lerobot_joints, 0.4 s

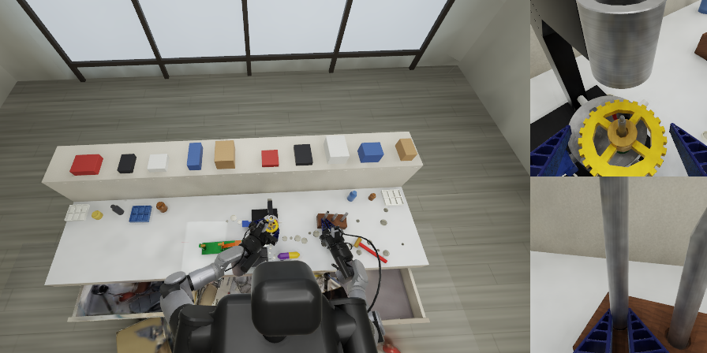R joints -1 -24 3 -70 26 -28 -44, 462 -308 54, 96 25 -13, 26 -97 0, 15. L joints -34 35 -63 -95 -21 28 23, 442 -27 74, 70 -57 -42, -63 -78 0, 94. Camera 31 19 1317, 49 -2 -87, -5 -100 0
{"right_j1.pos": -1.3, "right_j2.pos": -24.2, "right_j3.pos": 2.6, "right_j4.pos": -69.7, "right_j5.pos": 26.1, "right_j6.pos": -27.8, "right_j7.pos": -44.3, "right_grip.pos": 14, "left_j1.pos": -33.7, "left_j2.pos": 35.1, "left_j3.pos": -62.5, "left_j4.pos": -95.4, "left_j5.pos": -20.9, "left_j6.pos": 27.7, "left_j7.pos": 22.7, "left_grip.pos": 91}

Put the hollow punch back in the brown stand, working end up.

{"right_j1.pos": -1.4, "right_j2.pos": -24.2, "right_j3.pos": 2.5, "right_j4.pos": -69.5, "right_j5.pos": 26.1, "right_j6.pos": -28.0, "right_j7.pos": -44.4, "right_grip.pos": 27, "left_j1.pos": -33.9, "left_j2.pos": 35.1, "left_j3.pos": -62.7, "left_j4.pos": -95.3, "left_j5.pos": -20.8, "left_j6.pos": 27.6, "left_j7.pos": 22.7, "left_grip.pos": 52}
